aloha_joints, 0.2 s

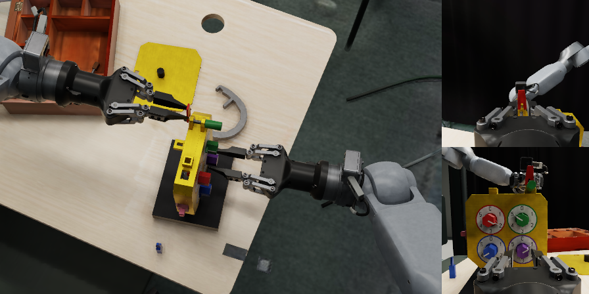R joints -14 80 -49 40 59 30 -72, 441 187 81, -21 98 1, 98 21 0, 31. L joints 30 -18 24 -76 -72 -20 72, 446 244 216, 20 -97 -13, -98 -20 7, 15. Camera 108 33 1015, 35 15 -92, 40 -92 0
[0.531, -0.318, 0.418, -1.326, -1.251, -0.352, 1.259, 0.17, -0.243, 1.405, -0.857, 0.691, 1.023, 0.521, -1.249, 0.34]

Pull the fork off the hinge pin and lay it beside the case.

[0.540, -0.302, 0.417, -1.312, -1.267, -0.366, 1.283, 0.00, -0.243, 1.405, -0.857, 0.691, 1.023, 0.521, -1.249, 0.36]
